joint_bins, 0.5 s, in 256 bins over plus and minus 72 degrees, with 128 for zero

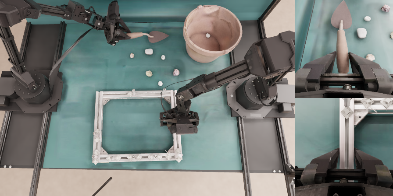R joints 10 16 32 -135 -47 64, -166 -138 22, -52 -2 -85, -4 100 0, 30. L joints 52 19 30 89 -40 -55, 283 84 58, 0 -82 -57, -100 -3 4, 27. Camera -302 -6 895, 31 -1 -95, 2 -100 1

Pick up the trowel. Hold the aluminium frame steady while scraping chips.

128 128 128 128 128 128 0 129 132 129 120 124 137 60
